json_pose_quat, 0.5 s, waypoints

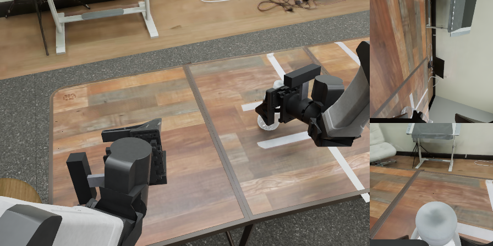R 506 -306 74, 92 25 -31, 25 -97 -3, 74. L 362 28 218, 91 -21 -35, 36 -1 93, 74. Camera -28 86 716, 63 -17 -76, -27 -96 0
{"right": {"position": [0.506, -0.306, 0.074], "rotation": [0.087, -0.804, -0.094, -0.580], "gripper": 0.074}, "left": {"position": [0.362, 0.028, 0.218], "rotation": [0.457, 0.625, 0.534, 0.339], "gripper": 0.074}}

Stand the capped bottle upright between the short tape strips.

{"right": {"position": [0.456, -0.319, 0.108], "rotation": [0.085, -0.795, -0.099, -0.592]}, "left": {"position": [0.362, 0.028, 0.219]}}
